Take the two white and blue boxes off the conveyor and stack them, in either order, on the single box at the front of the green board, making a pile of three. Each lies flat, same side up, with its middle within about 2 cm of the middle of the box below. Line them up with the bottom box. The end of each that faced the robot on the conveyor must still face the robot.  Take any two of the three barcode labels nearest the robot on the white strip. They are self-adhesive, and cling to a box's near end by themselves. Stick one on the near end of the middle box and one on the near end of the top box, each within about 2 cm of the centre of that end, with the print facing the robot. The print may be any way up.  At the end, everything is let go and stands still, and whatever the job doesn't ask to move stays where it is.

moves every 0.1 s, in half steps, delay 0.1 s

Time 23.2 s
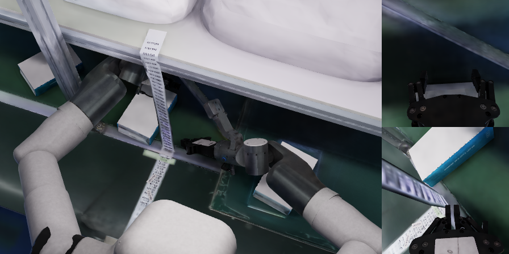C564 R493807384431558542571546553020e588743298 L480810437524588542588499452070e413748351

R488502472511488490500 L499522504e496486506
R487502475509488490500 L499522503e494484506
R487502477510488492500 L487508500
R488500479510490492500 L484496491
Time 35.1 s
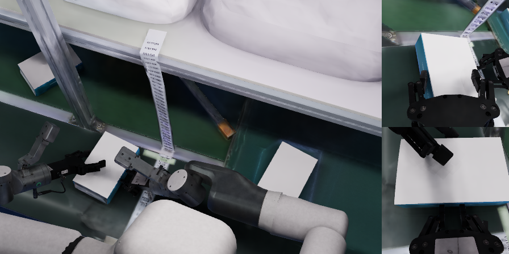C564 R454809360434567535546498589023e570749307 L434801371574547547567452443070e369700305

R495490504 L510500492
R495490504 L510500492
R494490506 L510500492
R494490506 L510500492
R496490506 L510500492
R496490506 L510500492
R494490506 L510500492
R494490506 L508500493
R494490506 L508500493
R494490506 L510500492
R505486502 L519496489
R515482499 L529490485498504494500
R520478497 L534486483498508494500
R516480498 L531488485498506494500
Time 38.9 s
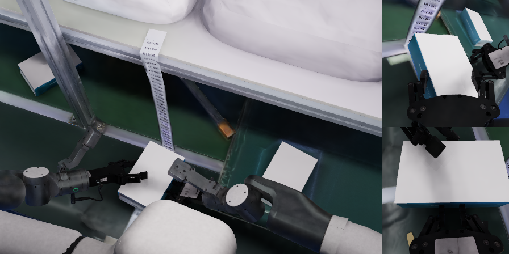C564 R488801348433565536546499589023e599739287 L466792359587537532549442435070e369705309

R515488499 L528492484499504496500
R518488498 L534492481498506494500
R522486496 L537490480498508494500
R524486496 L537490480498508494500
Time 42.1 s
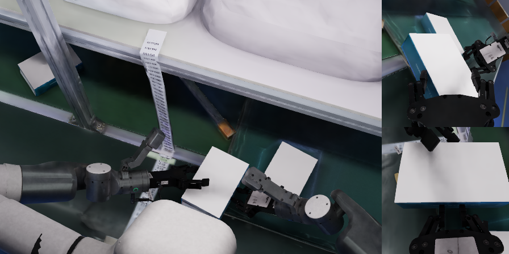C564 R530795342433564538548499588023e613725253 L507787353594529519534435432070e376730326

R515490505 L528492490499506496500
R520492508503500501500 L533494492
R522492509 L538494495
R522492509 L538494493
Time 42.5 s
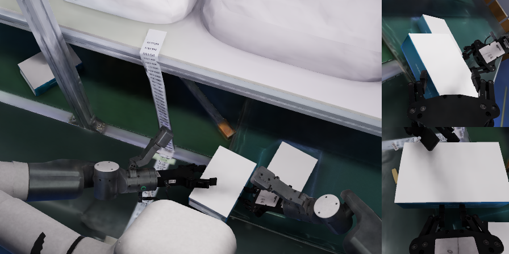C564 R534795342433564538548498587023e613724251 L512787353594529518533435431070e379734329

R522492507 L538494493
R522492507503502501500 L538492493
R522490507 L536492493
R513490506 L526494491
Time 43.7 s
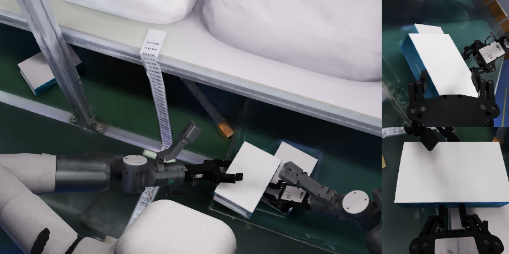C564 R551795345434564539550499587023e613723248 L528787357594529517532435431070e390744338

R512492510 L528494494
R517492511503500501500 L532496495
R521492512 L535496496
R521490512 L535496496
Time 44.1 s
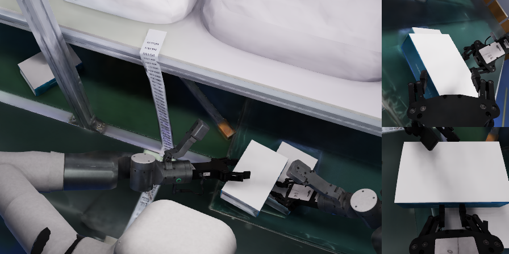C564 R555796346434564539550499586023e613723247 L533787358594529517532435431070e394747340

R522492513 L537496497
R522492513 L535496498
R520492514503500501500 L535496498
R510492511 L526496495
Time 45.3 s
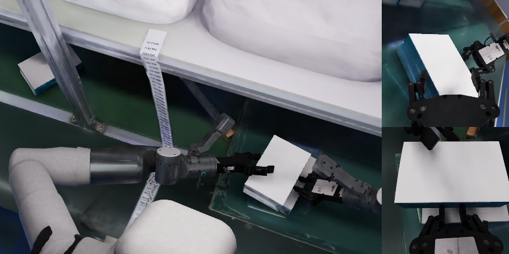C564 R570796349434564540551499586023e613723249 L548787361595528515531435430070e407754345

R506492511 L521498494
R504492511 L519498495
R500492511 L515498495
R499492509 L514498493
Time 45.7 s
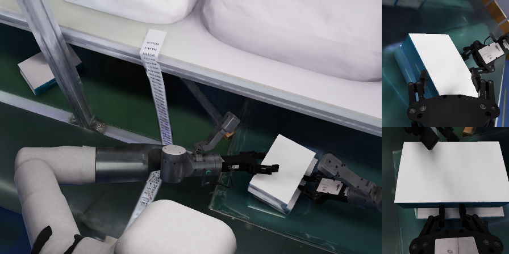C564 R573796350434564540551498586023e613723250 L550787362595528515530435430070e410755346

R499492509 L514498493
R499492509 L514498493
R499492509 L514496493
R499492509 L514496493
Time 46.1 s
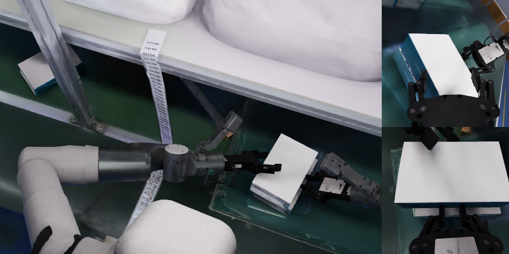C564 R574796350434564540551498586023e613723250 L552787362595528515530435430070e411755347

R497492510 L512498493
R496492508 L512498491
R496492508 L512498491
R496492508 L512498491
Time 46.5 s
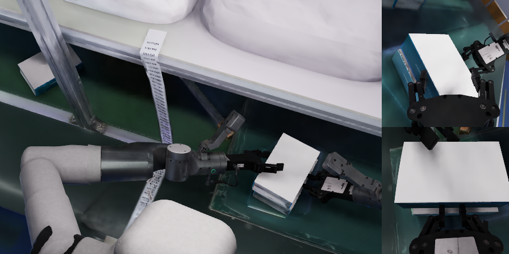C564 R576796351435564540551498586023e613723250 L553787363595528515530435430070e412756347

R496492508 L512498491
R496492508503500501500 L512498491
R496492508 L512498491
R496492508 L512498491
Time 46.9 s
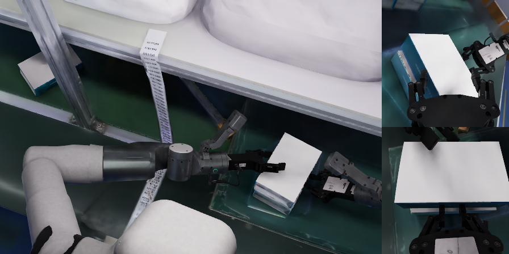C564 R577796351435564541552498586023e613723251 L554787363595528515530435430070e414756347

R496492508 L512496491
R497492510 L512496491500504500500
R497492510 L512498491
R495492508 L509498490
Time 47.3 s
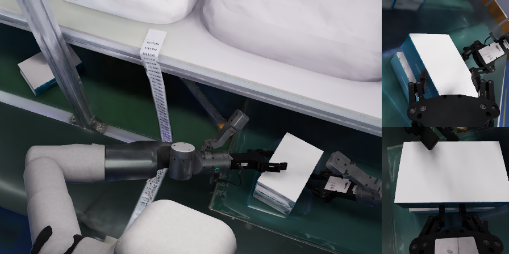C564 R578796351435564541552498585023e613723251 L556787363595528515530435430070e414756348

R492492507 L507498489
R491492505 L505498490
R491492505 L505498490
R492492507 L505498490
R492492507 L505498490
R491492505 L505498490
R491492505 L505498490
R491492505 L505498490
R491494505 L505498490
R491494505 L505498490
R491492505 L505498490
R491492505 L505498490
R489502504 L504506488
R488510502 L501512485497500499500
R487514500501496502500 L500518483
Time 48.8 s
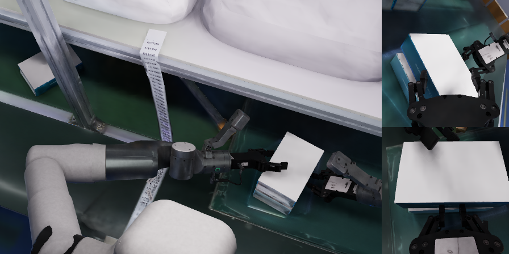C564 R578797351435564541552498585023e613724251 L555788364595528516531435430070e415756347

R487516500 L500518481
R488512502 L503514484
R491510503 L503510486
R492508503 L504508488
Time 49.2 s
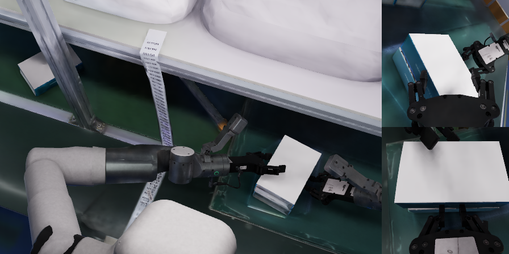C564 R577800351434564540551498586023e613724252 L555791363595528516531435430070e414757347

R494506502 L502508489
R498504501 L499506492
R503502497 L494504496
R507502495 L489502500
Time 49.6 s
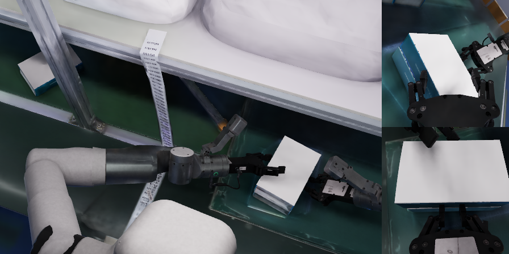C564 R577801350434563540550498586023e613725252 L555791362595527515530435430070e414757346

R511502494 L487502505
R518498491 L483498511
R523492487 L478494516
R524486489500500500477 L479486518
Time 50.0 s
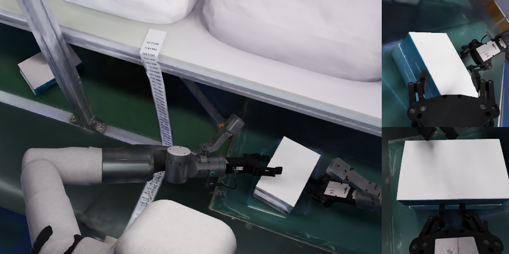C564 R579800349433563540550498587023e613725251 L552790362595527513529434430070e412756346

R522482490502500499477 L480484516
R519480487501502497488 L479482512
R514478484 L477480508
R511476483 L479478507
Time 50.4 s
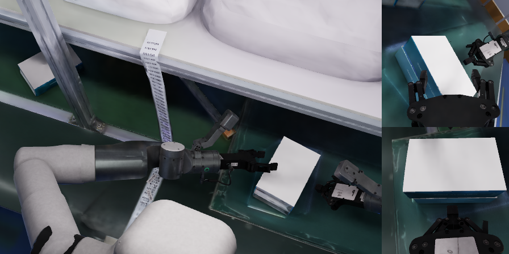C564 R582796346433563540550498587000e613723248 L548786363595527513529434430070e408754346

R511476483 L479478507
R511478483 L479480507
R507486491 L486490509
R506496498 L493500509
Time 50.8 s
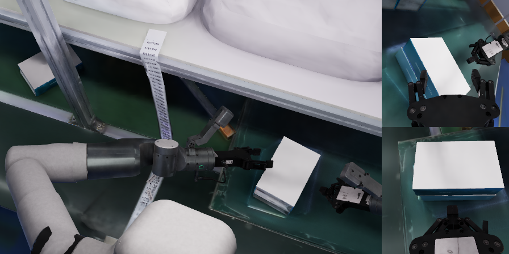C564 R583792343433563540550497587000e613722244 L545782363595527513529434430070e405751346

L495504508
L496504508
L496504506
L496504506
L498502505
L499502503
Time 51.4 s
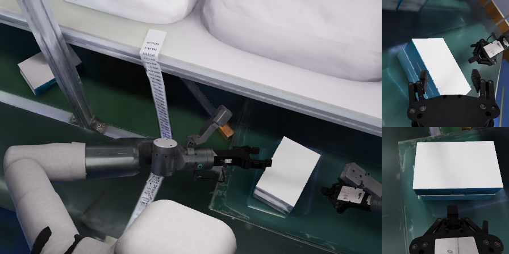C564 R583792343433563540550497587000e613722244 L545782364595528514529434430070e404751346

hold
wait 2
L492498501504500501500e493496498
L474492499515508501500e477480495
L450486490529518502500e455460493
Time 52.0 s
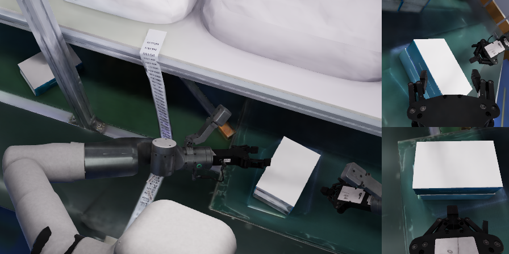C564 R583792343434563540550497587000e613722244 L543781364595527513528438427070e401748345

L424486483539526507500e437440484
L402494469545534513500e424426472
L382504462545538518500e419420457
L366516453540538524500e418418442
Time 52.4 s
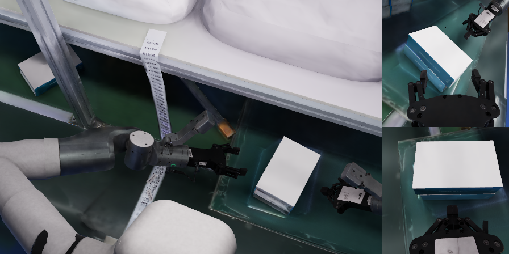C564 R583792343434563540550497587000e613722244 L524780357595532498510466407070e388736339

L356528450536536530500e423420428
L356532448529534532500e433430420
L363530451520528533500e445442418
L383526459515520529500e458454424
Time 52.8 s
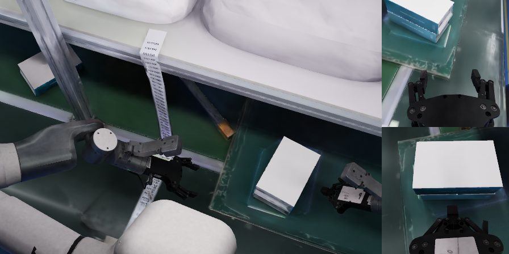C564 R583792343434563540550497587000e613722244 L494786346582555484489487401070e375722325

L412520468510512522500e471468438
L446512479505506513500e484482461
L480504490e494494483
L495500498
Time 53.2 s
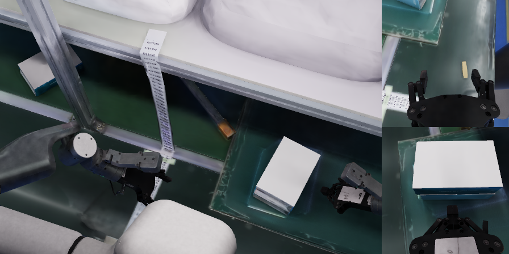C564 R584792343434563540550497587000e613722244 L482789341575564482485490402070e370717316

hold
hold
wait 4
L499500503497500499500e501500502
L491502510490494497500e499498498
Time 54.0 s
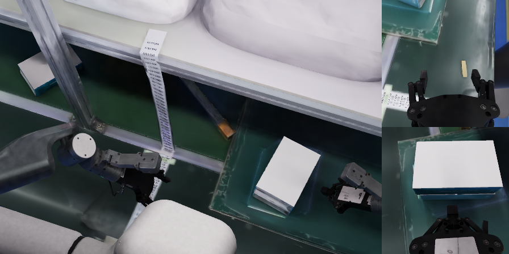C564 R584792343434563540550497587000e613722244 L482789341575564481484490402070e370717315

L478506523482484492500e497494492
L462508537474476488500e496488489
L445510554471470485500e495484487
L425512574472464482500e497480486
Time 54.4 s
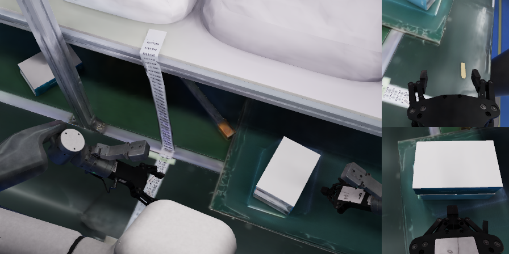C564 R584792343434563540550497587000e613722244 L476789347584552483497474403070e369714313

L401514591477456483500e498474488
L376514604484452485500e500468489
L353510610493450488500e502464493
L331504614504450494500e503462497
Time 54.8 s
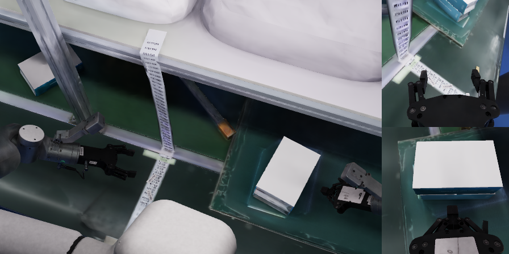C564 R584792343434563540550497587000e613722244 L453788368592537507523462410070e369709312

L319496610513454502500e508460504
L316484602519458506500e510462509
L323472587526466512500e511464513
L337464573527472516500e512468517
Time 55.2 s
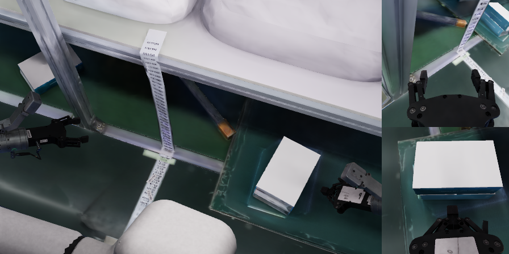C564 R584792343434563540550497587000e613722244 L417783389585534540549475417070e371702313

L362460560528478518500e513474519
L392462547523486517500e512480517
L423468534518492515500e509486514
L454482521510496511500e505492509
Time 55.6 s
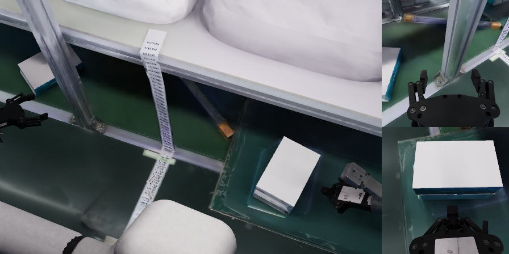C564 R584792343434563540550497587000e613722244 L395775400576534555560495420070e373697315

L481494507e503496503
L494498502
hold
hold
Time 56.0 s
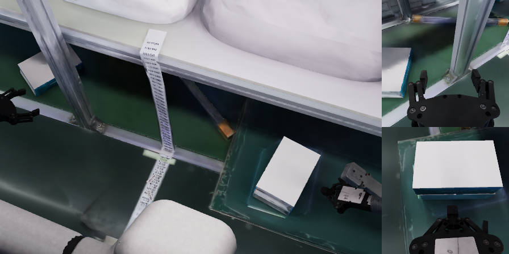C564 R584792343434563540550497587000e613722244 L392774401575535556560497420070e373697316

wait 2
L501500508501498497500e498504501
L508502523501494496500e497512503
L520508544498488490500e496522506
L533510562497484486500e495532508
L540514575494480483500e493542511
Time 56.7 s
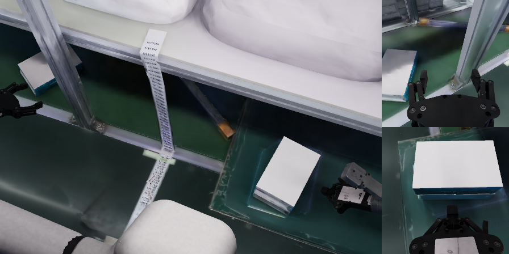C564 R584792343434563540550497587000e613722244 L395775409572532562567493426070e373701317

L543514584493478479500e493550511
L541518591492474477500e493560511
L536520593489468481500e495564508
L528522590486466479500e497566503
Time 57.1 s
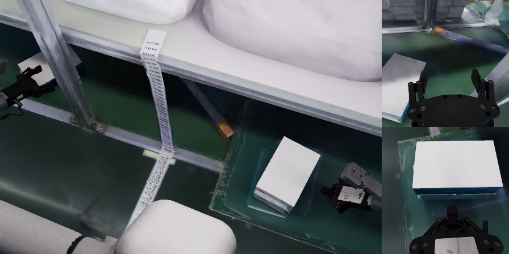C564 R584792343434563540550497587000e613722244 L401780428561528574579479443070e372711319

L524516585486466479500e499572503
L511520577482464481500e503572501
L498520565481464483500e504574494
L476534545476464485500e504578488
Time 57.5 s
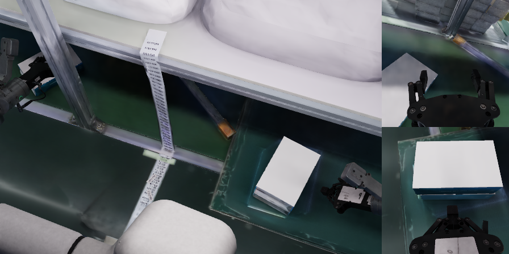C564 R584792343434563540550497587000e613722244 L403784444543533584588463469070e372725319

L463538526474464488500e507572485
L452534515476466492500e509566484
L449536501476468492500e510562481
L443536491476470494500e512556481
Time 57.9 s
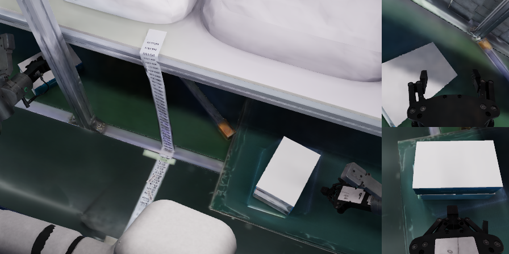C564 R584792343434563540550497587000e613722244 L393793447524548585589455501070e373738316

L442536480479474495500e512550481
L444532475482478496500e510542481
L452530473484482497500e509534484
L462522477489486498500e508524487
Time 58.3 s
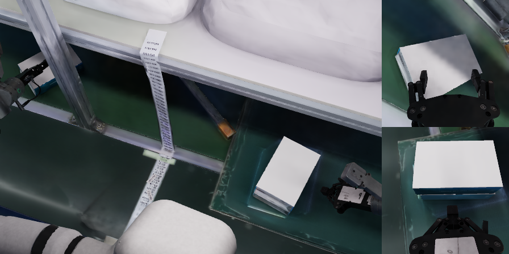C564 R584792343434563540550497587000e613722244 L382800442511559580586455522070e375747312

L477514485493492498500e505516492
L492506495e503508497
L499504498
hold
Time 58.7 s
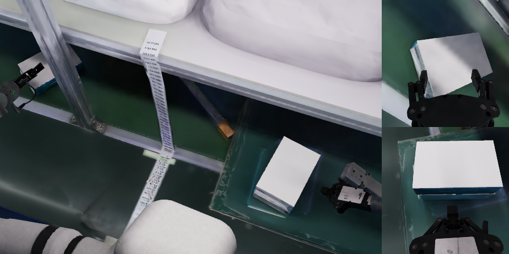C564 R584792343434563540550497587000e613722244 L379802440509562578585455526070e376749311

hold
hold
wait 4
L501510502
L501524502
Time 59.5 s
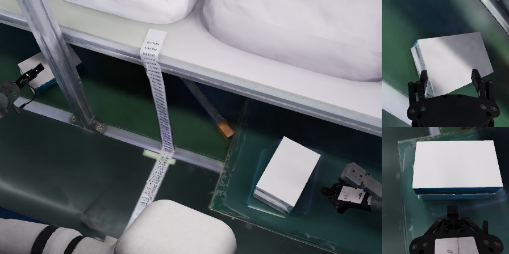C564 R584792343434563540550497587000e613722244 L380802441509562578585455526070e377750311

L500532500
L500532500
L501530502
L500526500
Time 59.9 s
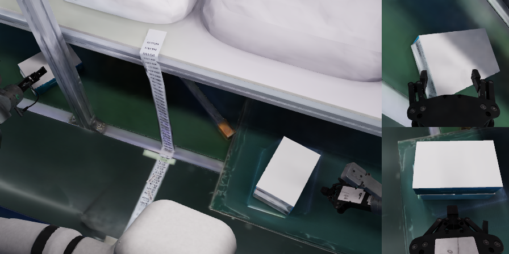C564 R584792343434563540550497587000e613722244 L380808441509562578585455526070e378752312

L508516504
L514510510
L522506509500504500500
L529504502500506500500
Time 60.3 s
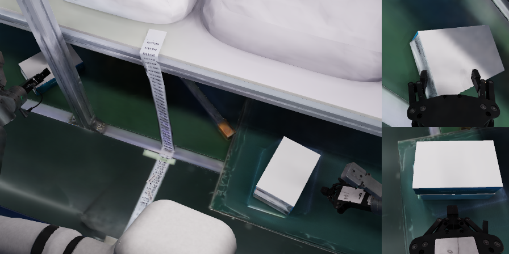C564 R584792343434563540550497587000e613722244 L383810442510562578586455525070e379753313

L530502500499506498500
L532502499499506498500
L530500500500506500500
L527502499500506500500
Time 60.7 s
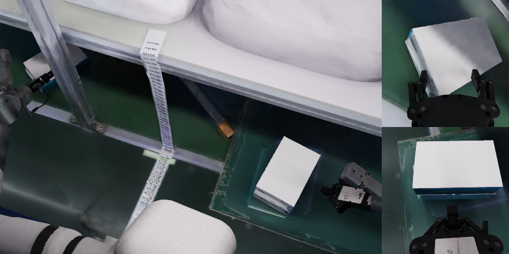C564 R584792343434563540550497587000e613722244 L388811442513562578586455522070e380754314

L517502500
L504492494
L495480491
L491482493
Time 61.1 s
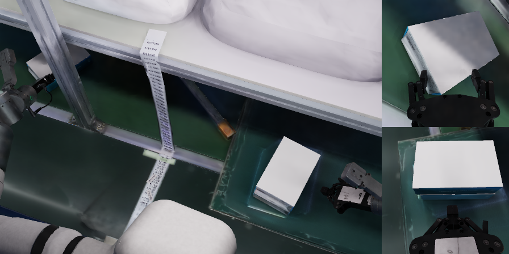C564 R584792343434563540550497587000e613722244 L390809441514562577587454521070e379753313

L494480496
L496476495
L495468498
L495470498
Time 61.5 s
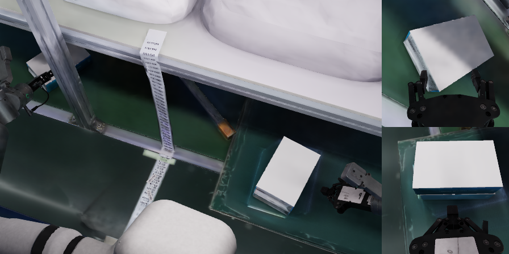C564 R584792343434563540550497587000e613722244 L389804441514562577587454521070e378751312

L497480499
L497492499
hold
hold
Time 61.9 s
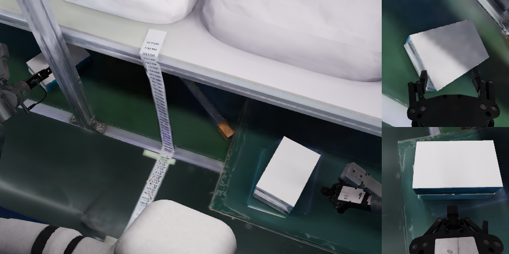C564 R584792343434563540550497587000e613722244 L388802440514562577587455521070e377750312

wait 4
L498500511
L494500524500496500500
L489500529501492502500
L490502531501492502500
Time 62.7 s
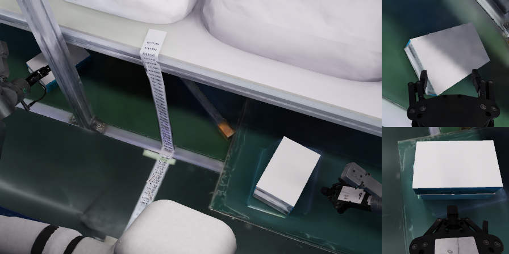C564 R584792343434563540550497587000e613722244 L387802444512562578586455522070e378750315

L491504529500494500500
L491502529500494500500
L491504529500492500500
L495504523500494500500
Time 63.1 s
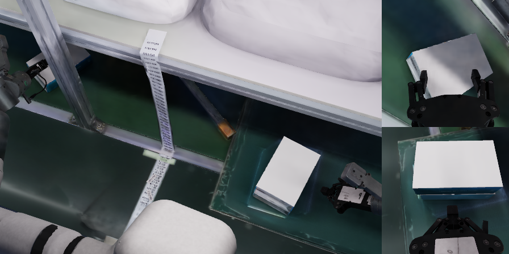C564 R584792343434563540550497587000e613722244 L385802450508562578586456527070e381752320

L495502523500494500500
L491504527498494501500
L491504529498494501500
L494502530500492500500
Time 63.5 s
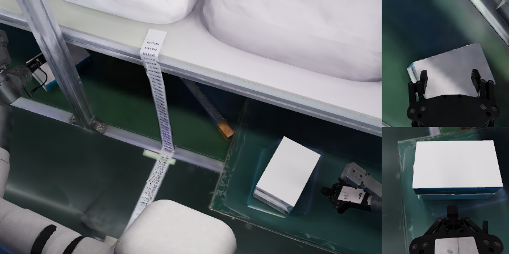C564 R584792343434563540550497587000e613722244 L384802455504563578585456530070e385753325

L494502530500492500500
L494504530500494500500
L493502528500494500500
L497502522
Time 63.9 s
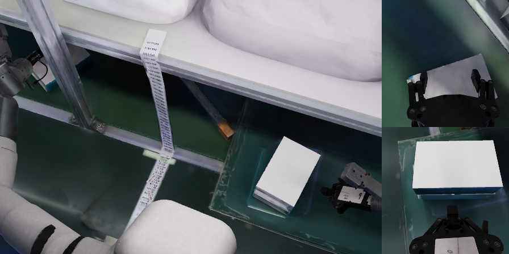C564 R584792343434563540550497587000e613722244 L382803460500562578584457534070e389753331

L495502523500494500500
L492504526501492502500
L496504529501494502500
L496504529500494500500
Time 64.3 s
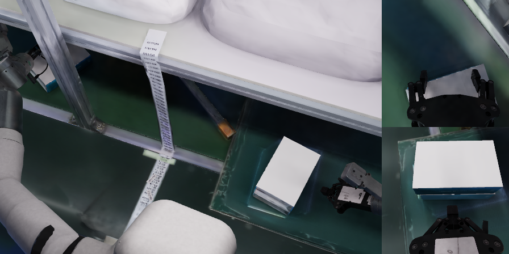C564 R584792343434563540550497587000e613722244 L380803465496562578583458537070e394753336

L494504530500492500500
L496502525500494500500
L500510519
L498518513500498500500
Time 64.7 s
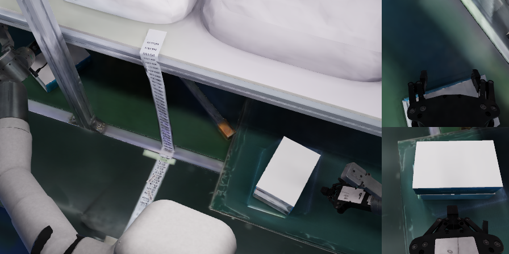C564 R584792343434563540550497587000e613722244 L379804470494562578581458540070e399751342

L502528506
L504530501
L503534497
L503524497
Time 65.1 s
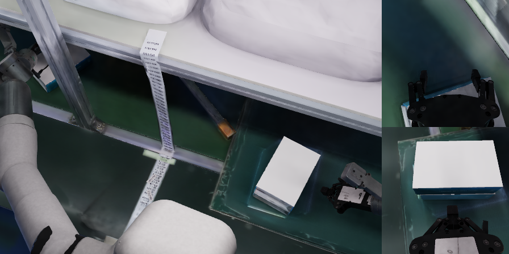C564 R584792343434563540550497587000e613722244 L379809470493562578581458541070e401751343

L509514490
L515508484
L520506478500508500500
L520508474500512500500
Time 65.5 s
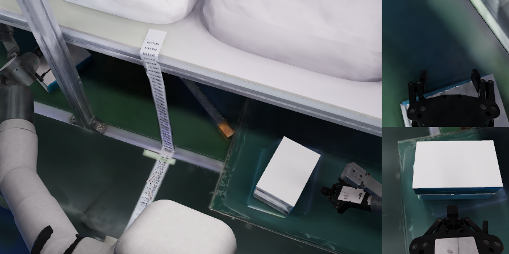C564 R584792343434563540550497587000e613722244 L382810468495561579582457539070e399753340

L520510472500512500500
L520512472500512500500
L519514470498512501500
L519516470498512501500
